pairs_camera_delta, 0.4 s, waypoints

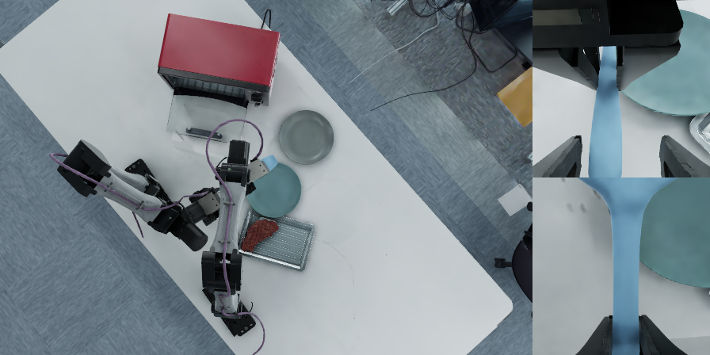R -86 17 1277, -3 10 99, 56 83 -7, 13. L -134 59 1259, 70 -42 58, 54 84 -5, 44. Camera 1358, 0 -7 -100

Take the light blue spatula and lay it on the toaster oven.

R: grip=-13 | L: position x=+7 y=-7 z=+9 rotation rx=+0.0 ry=-0.1 rz=+0.0 grip=-1
